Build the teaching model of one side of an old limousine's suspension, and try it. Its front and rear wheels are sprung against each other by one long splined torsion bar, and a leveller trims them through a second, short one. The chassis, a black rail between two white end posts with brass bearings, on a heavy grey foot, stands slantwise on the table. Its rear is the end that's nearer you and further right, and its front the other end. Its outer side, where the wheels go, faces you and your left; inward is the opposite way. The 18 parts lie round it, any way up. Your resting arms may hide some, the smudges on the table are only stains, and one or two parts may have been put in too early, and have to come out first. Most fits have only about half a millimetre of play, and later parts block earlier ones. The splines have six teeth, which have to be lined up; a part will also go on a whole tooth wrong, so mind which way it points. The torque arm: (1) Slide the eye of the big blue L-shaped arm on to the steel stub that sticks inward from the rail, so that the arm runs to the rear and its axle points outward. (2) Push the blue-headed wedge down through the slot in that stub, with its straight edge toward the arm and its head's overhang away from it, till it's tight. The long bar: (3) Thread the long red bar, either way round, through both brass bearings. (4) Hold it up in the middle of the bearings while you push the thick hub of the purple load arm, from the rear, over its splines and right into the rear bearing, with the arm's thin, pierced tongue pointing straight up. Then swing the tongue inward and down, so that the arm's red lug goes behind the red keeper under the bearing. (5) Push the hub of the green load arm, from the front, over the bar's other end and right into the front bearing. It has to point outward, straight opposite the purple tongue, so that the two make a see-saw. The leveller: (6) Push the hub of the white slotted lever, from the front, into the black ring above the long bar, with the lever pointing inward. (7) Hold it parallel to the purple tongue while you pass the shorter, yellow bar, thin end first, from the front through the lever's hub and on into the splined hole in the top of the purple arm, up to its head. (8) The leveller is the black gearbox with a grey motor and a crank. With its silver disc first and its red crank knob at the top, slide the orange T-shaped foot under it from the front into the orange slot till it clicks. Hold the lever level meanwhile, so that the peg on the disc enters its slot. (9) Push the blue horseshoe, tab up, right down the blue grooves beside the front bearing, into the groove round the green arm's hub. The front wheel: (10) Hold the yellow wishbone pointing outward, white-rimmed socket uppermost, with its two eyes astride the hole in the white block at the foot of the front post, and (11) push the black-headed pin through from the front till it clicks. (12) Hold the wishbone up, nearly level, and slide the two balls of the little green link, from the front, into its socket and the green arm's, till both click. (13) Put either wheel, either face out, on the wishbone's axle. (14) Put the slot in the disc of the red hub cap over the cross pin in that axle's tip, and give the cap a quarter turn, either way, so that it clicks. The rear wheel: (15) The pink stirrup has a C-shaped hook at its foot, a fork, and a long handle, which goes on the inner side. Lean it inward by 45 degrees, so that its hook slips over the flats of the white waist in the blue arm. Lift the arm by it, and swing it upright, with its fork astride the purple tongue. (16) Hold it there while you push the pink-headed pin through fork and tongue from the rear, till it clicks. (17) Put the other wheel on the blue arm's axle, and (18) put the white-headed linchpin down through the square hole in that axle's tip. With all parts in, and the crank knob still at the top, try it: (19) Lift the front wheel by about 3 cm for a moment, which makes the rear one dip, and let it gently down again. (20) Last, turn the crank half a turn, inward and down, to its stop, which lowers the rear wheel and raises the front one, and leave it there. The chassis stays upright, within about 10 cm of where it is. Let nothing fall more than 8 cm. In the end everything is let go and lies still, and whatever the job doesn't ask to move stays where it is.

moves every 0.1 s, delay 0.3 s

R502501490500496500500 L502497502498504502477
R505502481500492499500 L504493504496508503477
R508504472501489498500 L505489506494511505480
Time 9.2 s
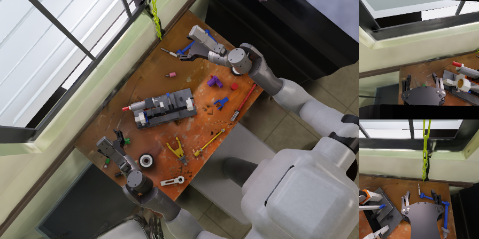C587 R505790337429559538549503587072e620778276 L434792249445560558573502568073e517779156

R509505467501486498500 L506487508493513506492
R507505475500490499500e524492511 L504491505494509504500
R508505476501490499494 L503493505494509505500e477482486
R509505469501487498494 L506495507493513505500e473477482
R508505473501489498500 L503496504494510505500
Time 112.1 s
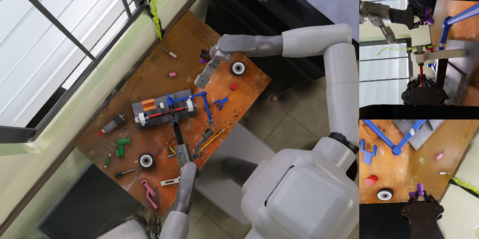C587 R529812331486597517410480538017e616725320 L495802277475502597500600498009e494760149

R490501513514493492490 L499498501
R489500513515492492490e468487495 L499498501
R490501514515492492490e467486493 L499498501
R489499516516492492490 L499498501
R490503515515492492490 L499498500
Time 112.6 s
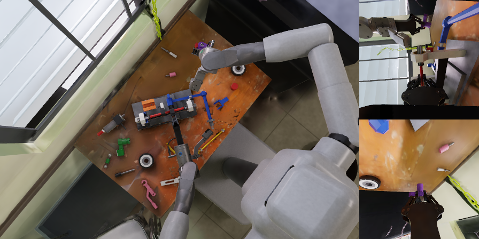C587 R524813339495591542403486520017e601723318 L495802277475502597500600498009e494760149

R490507513514492491490 L499498500
R492511512513494492490e469500485
R493513509511495494490e473500485
R495508509509495495490
R498508505505497497490
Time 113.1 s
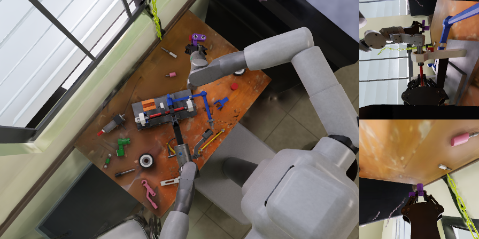C587 R519815347500577564400497504017e587721313 L495802277475501597500600499009e494760149

R500510500
R500510499
R500509500e492498495
R500508500e491498495
R499505502502499499490
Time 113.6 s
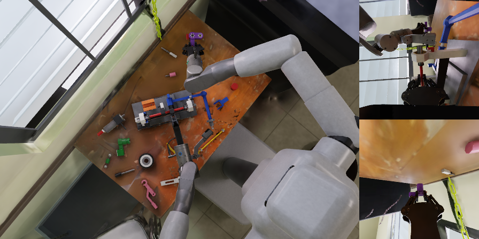C587 R517819349500571570400501500017e580723309 L495802277475501597500600499009e494759149

R500505501
R501504499
hold
hold
hold
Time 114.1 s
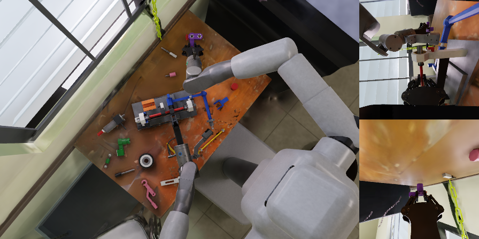C587 R517821350501570571400502499017e577724307 L495802277475501597500600499009e494759149

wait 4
R499505499
R498508500499499499490
R499507500
R500505500
R500503499
hold
R500501500499500500516
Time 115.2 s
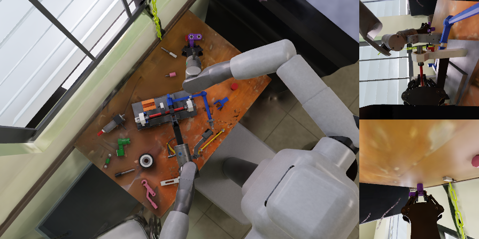C587 R517824350501571571400503498017e577725306 L495802277475501597500600499009e494759149

R500501500499500500516
R500500500500501500513
hold
hold
hold
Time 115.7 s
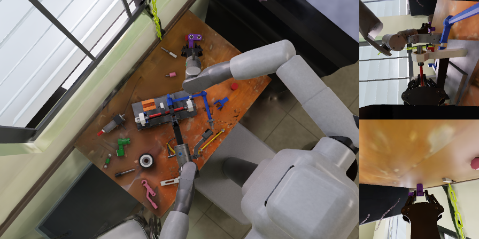C587 R516824350500571570400503498031e577725306 L495802277475501597500600499009e494759149

hold
R501491490
R501481481
R499480485498493499500
R500484493497487497500
R504490503496484496500
R503495506496483496500
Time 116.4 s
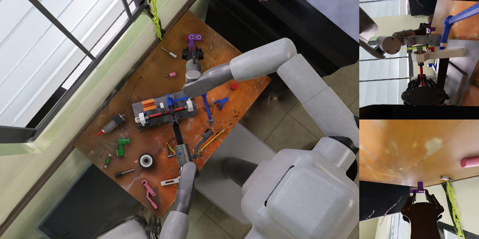C587 R516820344499572569400504495031e578721308 L495802277475501597500600499009e494759149

R506496509496483496500
R505497508495482495500
R505496509496483495500
R504496509496483496500
R505497508496483496500e526497510
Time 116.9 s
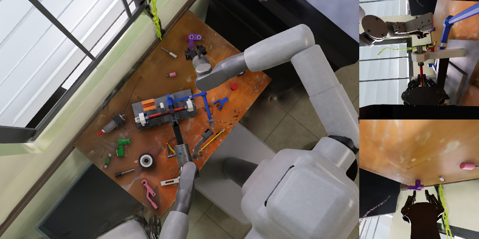C587 R518817346484579560408510463031e588713314 L495802277475501597500600499009e494759149

R506497509496483496500e527500509
R505499506495484496505
R505498508495484495505
R504496510496483495500
R505496511497483496500e518501504
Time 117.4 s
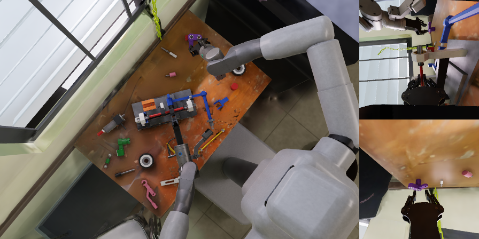C587 R519817348473585546426512434033e599709318 L495802277475501597500600499009e494759149

R505497510496484496500e517504504
R506499509495485496500
R505497509496484496500
R506497511496484495500
R506497511496483495500e501503500
